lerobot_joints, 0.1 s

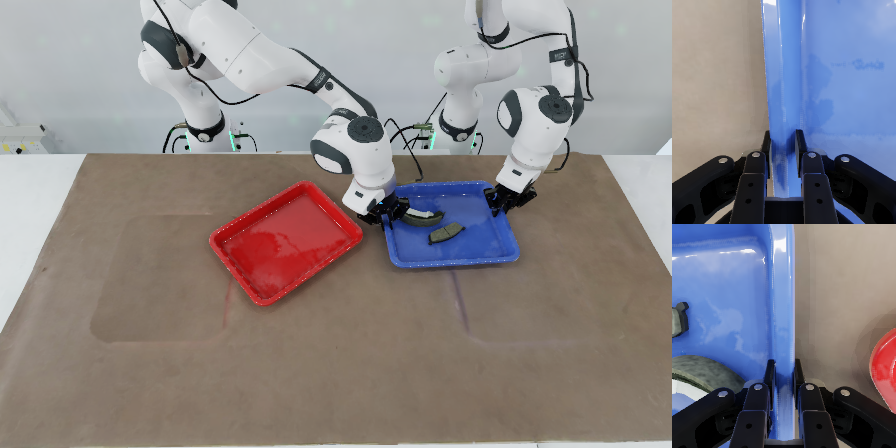R joints 14 33 38 -103 -14 139 55, 434 131 42, -1 26 -97, 4 -97 -26, 18. L joints 8 -17 -10 -156 -3 142 3, 390 443 40, 0 1 -100, 3 -100 -1, 22. Camera 1044 -39 897, -58 4 -81, 3 100 2
{"right_j1.pos": 13.7, "right_j2.pos": 33.1, "right_j3.pos": 38.1, "right_j4.pos": -103.2, "right_j5.pos": -14.3, "right_j6.pos": 139.2, "right_j7.pos": 54.6, "right_grip.pos": 20, "left_j1.pos": 8.5, "left_j2.pos": -16.7, "left_j3.pos": -9.9, "left_j4.pos": -156.5, "left_j5.pos": -3.3, "left_j6.pos": 141.5, "left_j7.pos": 3.3, "left_grip.pos": 25}

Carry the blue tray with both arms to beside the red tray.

{"right_j1.pos": 14.5, "right_j2.pos": 35.4, "right_j3.pos": 37.4, "right_j4.pos": -101.5, "right_j5.pos": -15.3, "right_j6.pos": 139.4, "right_j7.pos": 53.7, "right_grip.pos": 0, "left_j1.pos": 8.7, "left_j2.pos": -15.0, "left_j3.pos": -9.5, "left_j4.pos": -156.5, "left_j5.pos": -4.3, "left_j6.pos": 142.6, "left_j7.pos": 2.6, "left_grip.pos": 0}
